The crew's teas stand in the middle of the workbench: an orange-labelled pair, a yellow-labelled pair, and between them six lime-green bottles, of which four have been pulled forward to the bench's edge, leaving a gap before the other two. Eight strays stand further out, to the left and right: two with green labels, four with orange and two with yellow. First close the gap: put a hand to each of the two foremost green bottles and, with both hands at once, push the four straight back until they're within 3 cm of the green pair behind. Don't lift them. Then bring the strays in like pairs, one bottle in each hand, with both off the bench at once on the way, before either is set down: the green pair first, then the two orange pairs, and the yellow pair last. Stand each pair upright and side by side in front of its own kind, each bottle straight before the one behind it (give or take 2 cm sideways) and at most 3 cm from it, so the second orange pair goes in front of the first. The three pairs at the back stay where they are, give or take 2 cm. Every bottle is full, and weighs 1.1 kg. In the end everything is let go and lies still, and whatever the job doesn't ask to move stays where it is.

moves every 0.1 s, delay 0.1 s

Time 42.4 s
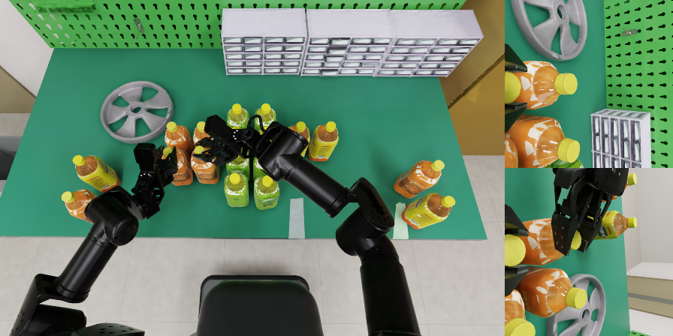C568 R449703348415550516517499598031e555663278 L427705350505544590600500494031e383681227

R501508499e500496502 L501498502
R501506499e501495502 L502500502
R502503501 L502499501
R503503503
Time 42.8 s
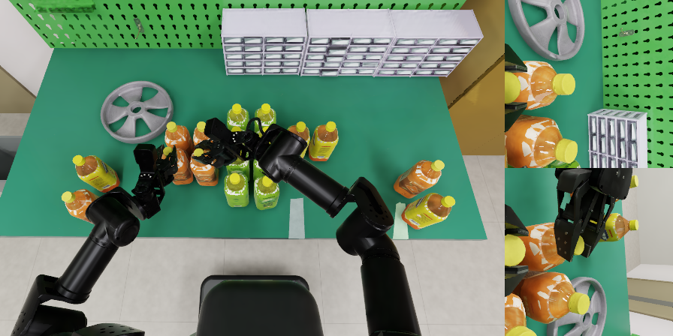C568 R448705347414549514516500599031e555663278 L427705351505542591600500494031e383681227

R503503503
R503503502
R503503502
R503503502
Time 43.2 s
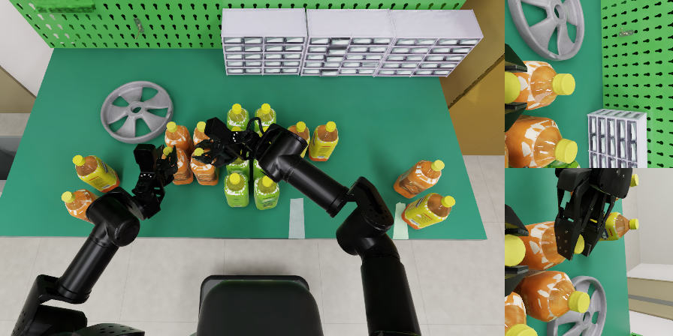C568 R448705347414549515517500599031e554663278 L427705351505542591600500494031e383681227

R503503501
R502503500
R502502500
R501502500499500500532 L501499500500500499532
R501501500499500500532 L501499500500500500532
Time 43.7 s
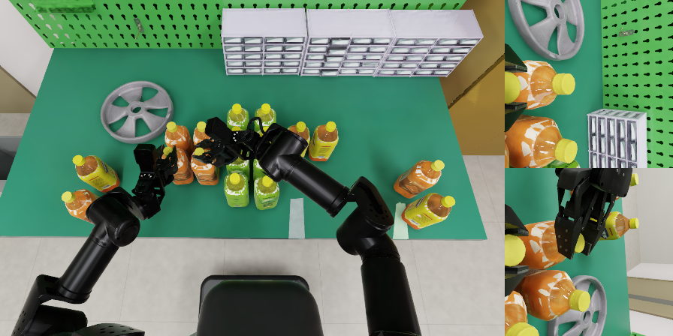C568 R448705347414549515517500599032e555663278 L427705351505542591600499494032e383681227

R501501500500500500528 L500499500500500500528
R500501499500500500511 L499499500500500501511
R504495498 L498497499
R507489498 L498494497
